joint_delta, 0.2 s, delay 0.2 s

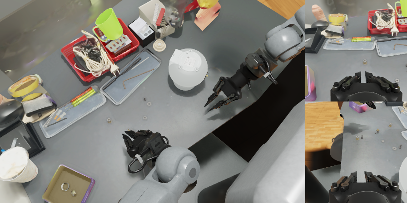R joints 44 12 -136 120 42 7 -10, 251 -148 77, 17 68 -71, 97 -25 0, 21. L joints 15 -41 68 -125 -83 5 -79, 389 116 111, 72 0 -69, -10 -99 -11, 12. Camera 169 229 973, 25 -27 -93, -74 -67 0

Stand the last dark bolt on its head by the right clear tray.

R505493497497497502496499 L860300175569723590417501
